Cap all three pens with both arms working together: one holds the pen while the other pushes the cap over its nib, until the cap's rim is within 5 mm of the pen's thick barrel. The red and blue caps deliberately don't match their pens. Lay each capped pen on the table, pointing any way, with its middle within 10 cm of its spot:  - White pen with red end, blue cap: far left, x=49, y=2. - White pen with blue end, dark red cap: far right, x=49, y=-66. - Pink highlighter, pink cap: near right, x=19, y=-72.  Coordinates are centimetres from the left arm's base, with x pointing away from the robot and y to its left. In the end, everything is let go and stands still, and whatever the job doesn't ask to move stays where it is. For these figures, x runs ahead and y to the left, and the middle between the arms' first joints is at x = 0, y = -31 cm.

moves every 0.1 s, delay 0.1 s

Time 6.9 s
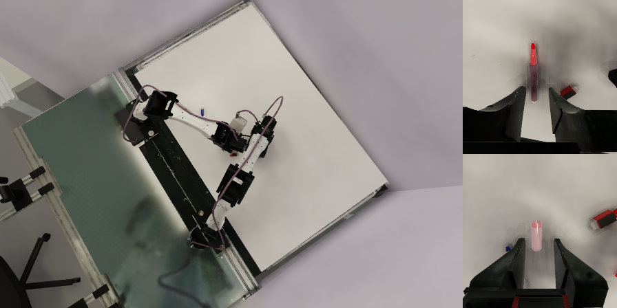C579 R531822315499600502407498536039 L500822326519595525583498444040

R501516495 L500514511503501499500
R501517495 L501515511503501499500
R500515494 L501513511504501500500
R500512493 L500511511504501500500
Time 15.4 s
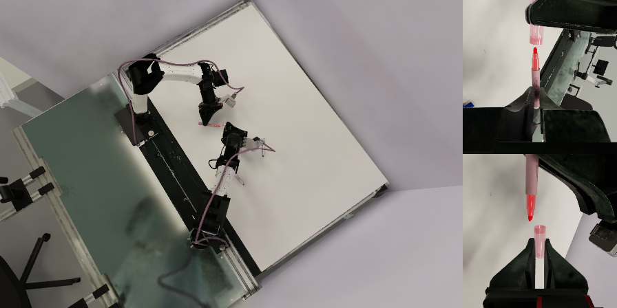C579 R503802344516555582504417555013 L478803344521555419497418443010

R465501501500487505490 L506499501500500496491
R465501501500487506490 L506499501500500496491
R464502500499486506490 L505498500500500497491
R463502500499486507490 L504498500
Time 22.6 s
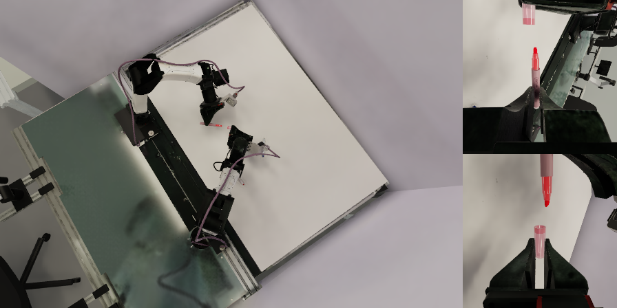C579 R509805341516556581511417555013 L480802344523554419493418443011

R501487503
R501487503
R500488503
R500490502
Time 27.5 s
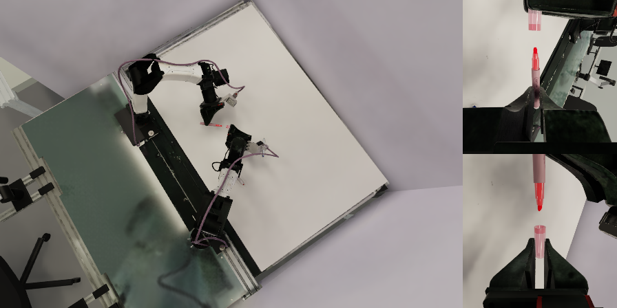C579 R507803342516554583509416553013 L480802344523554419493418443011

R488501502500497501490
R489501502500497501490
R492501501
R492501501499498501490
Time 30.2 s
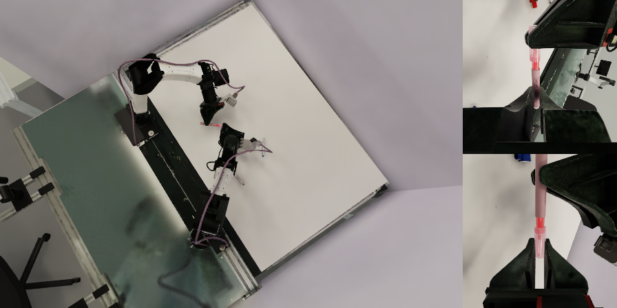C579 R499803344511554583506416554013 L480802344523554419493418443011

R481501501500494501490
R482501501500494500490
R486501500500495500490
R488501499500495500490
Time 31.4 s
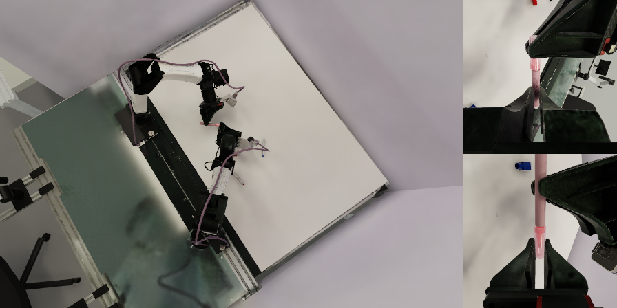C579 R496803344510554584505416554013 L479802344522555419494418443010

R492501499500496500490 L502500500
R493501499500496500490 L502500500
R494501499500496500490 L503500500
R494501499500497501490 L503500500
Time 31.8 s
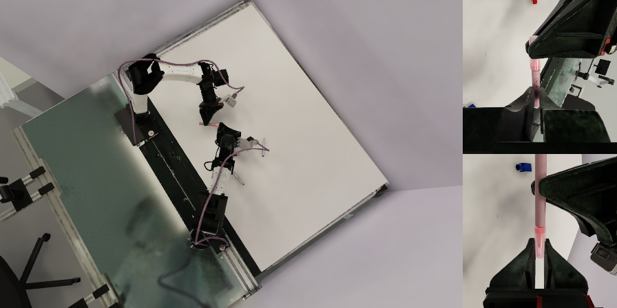C579 R495803344509554584504416554013 L479802344522555419494418443010

R495501499500497501490 L503499500
R495501499500497501490 L503499500
R495501499 L503499500
R495501499 L504499500
R495501499 L504499500
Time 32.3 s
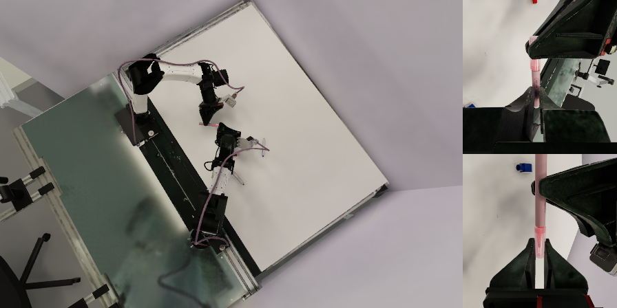C579 R495803344509554584503416554013 L479802344522555419494418443010

R496501499 L504499500
R496501499 L504499501
R496501499 L504499501
R496501499 L504499501
R496501499 L504499501
R480501498499493504490 L511496502500500494491
R465500497499487507490 L518493504500500490491
R464500497500487507490 L518493504500500490491
R450500495499482509490 L525489506501500486491
R437499493499477512490 L533486508501500481491
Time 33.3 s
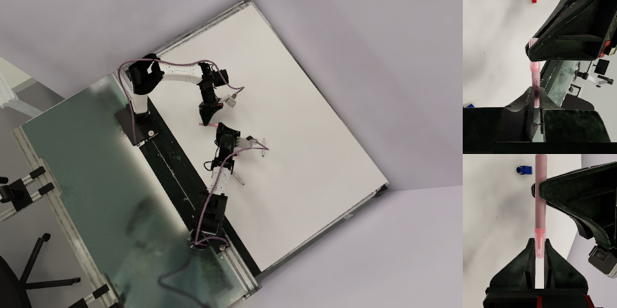C579 R494803344508553584502416553013 L478802344521554419495418443010

R437499492499477512490 L533486508501500480491
R439499492499477512490 L534486508501500480491
R440499492499478512490 L535486508501500479491
R456500494499483510490 L530489507501500483491
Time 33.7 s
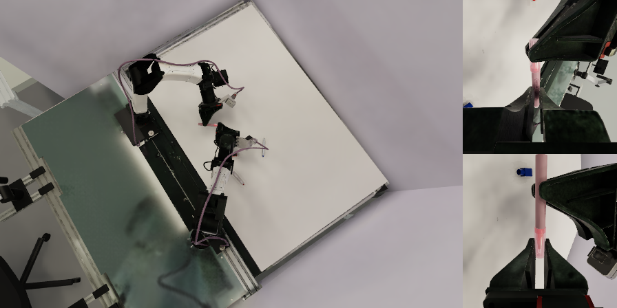C579 R494803344508553584502416553013 L478802344521555419496418444010

R471501495499488508490 L524492506501500486491
R480501496499491507490 L521494505501500488491
R494502497499497504490 L514497503501500492491
R509502498499502502490 L507500502500500496491
R510502498499502502490 L507500502500500496491
R509502498 L507500502500500496527
R508502498499502502490 L506500502501500496527
R508502498499503502490 L506500502501500497524
R522500500499511500490 L498499500
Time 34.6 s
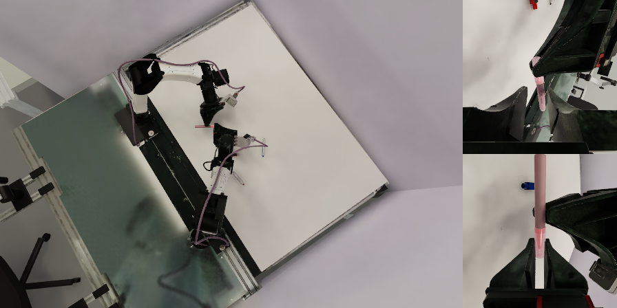C579 R488803344497554584498416554013 L481803344524554420491419442035

R533499502500516499490 L493498498499500504500
R537499503500518498490 L493498498498500505500
R536498504500518498490 L493498498498500505500
R533498504500517498490 L492495503499500504500
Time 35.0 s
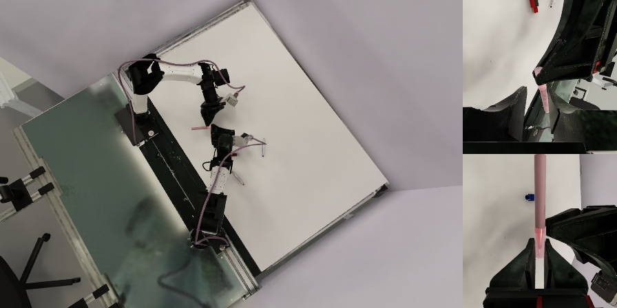C579 R487804343494554584498416554013 L481803344525554420490419442036

R528498503500515498490 L493492509
R527499490497508495490 L493489516
R527499475493501493490 L492487522
R528500462490496492490 L490487523
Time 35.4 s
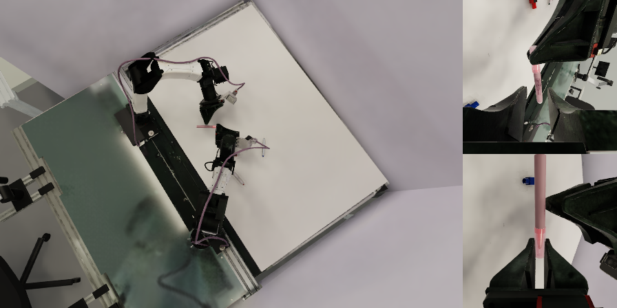C579 R493804342502556583504417556013 L480800347524554419494418443036

R519497467491494492490 L490492517
R512499465490489492490 L490499510502499504500
R508505461488486492490 L490505506504495507500
R512507455486484492490 L491509505506491509500
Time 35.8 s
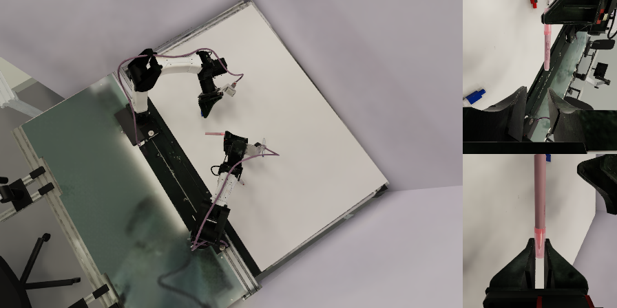C579 R502804333504562578500422562013 L479796352526553419495417444036

R510502464489487493490 L491509506506492508500
R509501464489485493490 L492509508508490508500
R509500464489484493490 L495508510509488508500
R514498460489483492490 L493510510510486510500
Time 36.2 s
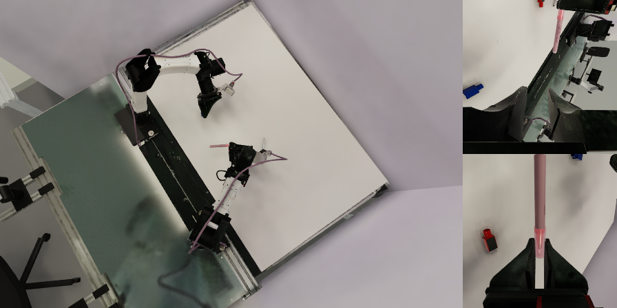C579 R507807321500572569492431572013 L478798353527556422506418443036

R513492470493486492490 L494509509510489508500
R512491469493484492490 L495510510510488508500
R512493467491483492490 L495511510510487508500
R517494461489482492490 L494513511511486510500
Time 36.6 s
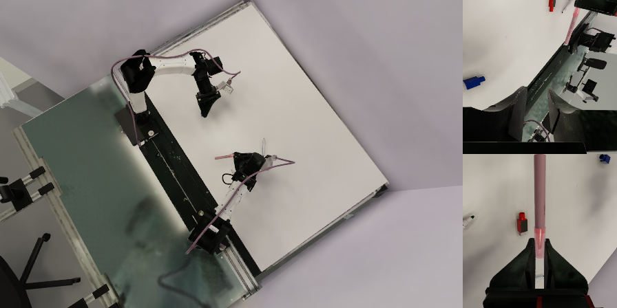C579 R512809311498579562483439577013 L477799354531562428519422441036

R513494469492485493490 L495510510510488508500
R511496467491484493490 L497510511510488508500
R510498465490483494490 L496511511510487509500
R516498460488483493490 L494513512511485510500
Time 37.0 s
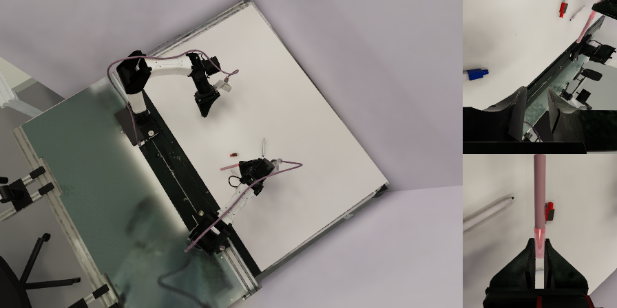C579 R518809300496585553473448581013 L477800355532568434532427440036

R514496469491485494490 L494511511510488508500
R514500466489485494490 L495511511510487508500
R514504462487484494490 L495511512511487508500
R520506455485484494490 L494513512511485510500
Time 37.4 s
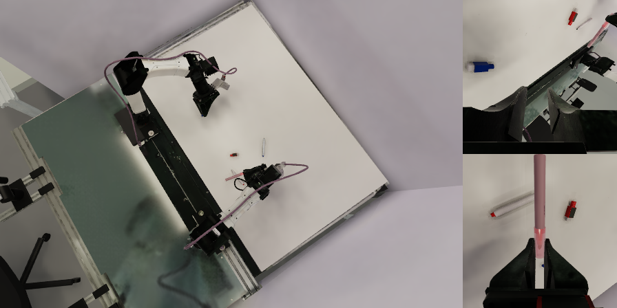C579 R522809291495588547463455581013 L476802357533573441544432441036

R517504463487486494490 L495511511510488508500
R517504463487485494490 L495511511511487508500
R516504461486484494490 L495512511511487509500
R521505455485484494490 L494513511512485510500
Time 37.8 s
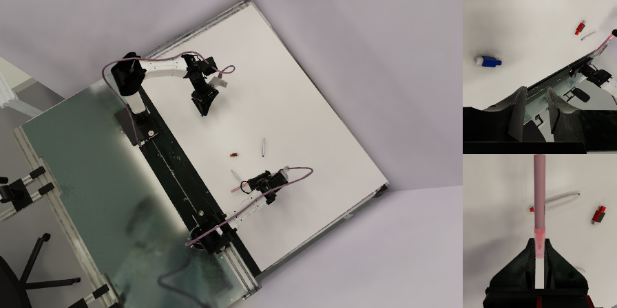C579 R528811281496593537454465582013 L475803358533579448556439444036

R518503463487486495490 L495511510510488508500
R517504462486485495490 L495511511511487508500
R518505461486484494490 L495512510511487509500
R522506455484483494490 L494513510512486510500
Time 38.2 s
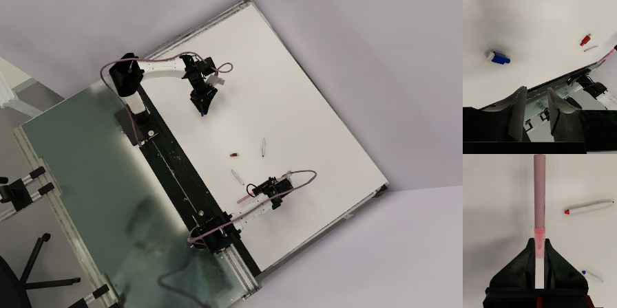C579 R533814271497596527446476581013 L474805361532584456568447449036

R518504462486486495490 L495511508511489508500
R518508463486485495490 L494511509511488508500
R517511465486485495490 L494511510511487508500
R519514463485485495490 L494512510511487509500
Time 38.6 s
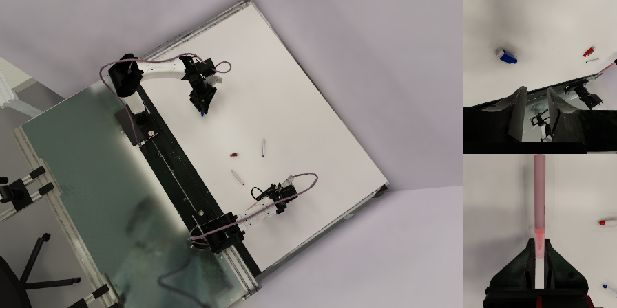C579 R538817261500599517438487577013 L474807362529588463577456454036

R517514467486487496490 L494511509511488508500
R511516477489489497490 L494512510512486510500
R505517485493491498490 L493514511514482513500
R501517490495493500490 L491516513515479515500
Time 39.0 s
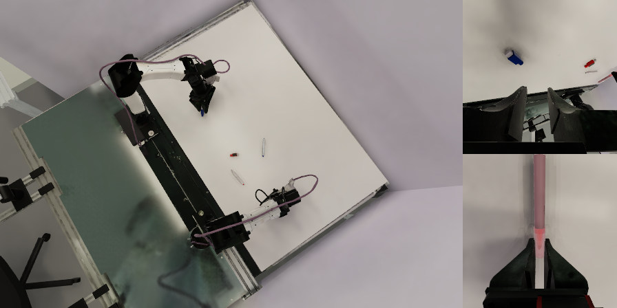C579 R543821254503600508432496573013 L473809363525592470585464461036

R500515492496495500490 L490517514515477517500
R501510493496496500490 L489517514515477517500
R500506494496496500490 L489517514514478517500
R500504494496496500490 L490517513513481515500
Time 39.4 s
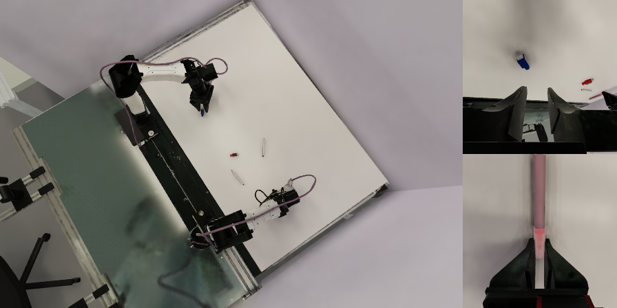C579 R543824253503600507431497572013 L473811365518597482595478476036

R500504494496496500490 L491517512513482515500
R499504494496496500490 L493515512513482514500
R499504494496496500490 L495513512513483513500
R499504495497496500490 L497509512512487510500
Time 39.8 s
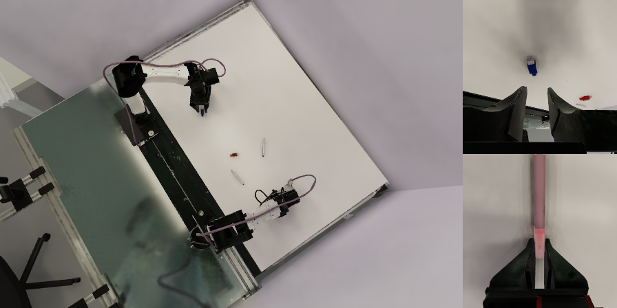C579 R543824253503600506430498572013 L471815366507599489599492491036

R499503497498497501490 L497506512511492507500
R500502499 L496504510509496504500
L496503509508498503500
L496503508508499503500
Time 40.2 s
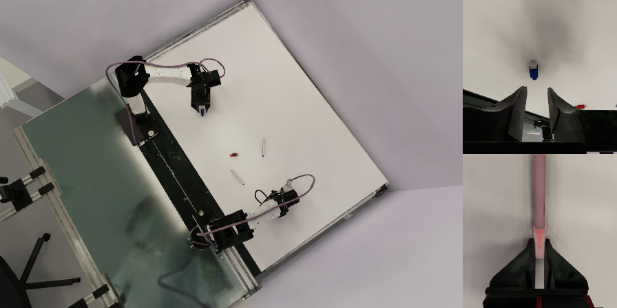C579 R543825251503600504429499570013 L471816367503600493600497499036

L496503508508500503500
L497503507507500502500
L497502506505500502500
L498501505503500501500
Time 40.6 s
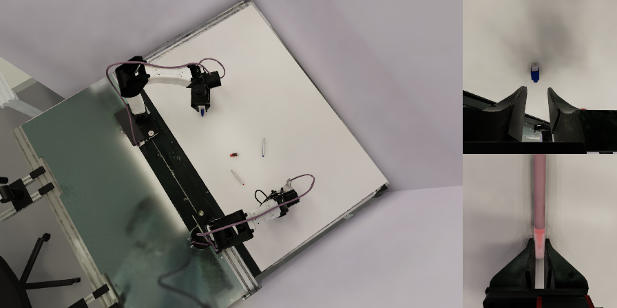C579 R543825251503600504429499570013 L471817368501600497600499499036

L499501503
hold
hold
hold
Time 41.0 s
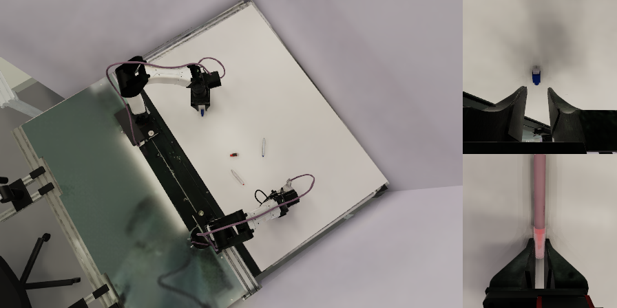C579 R543825251503600504428499570013 L470817369501600500600499499036

hold
R500501501500500500524
R500501501500500500524
R500501501500500500522
hold
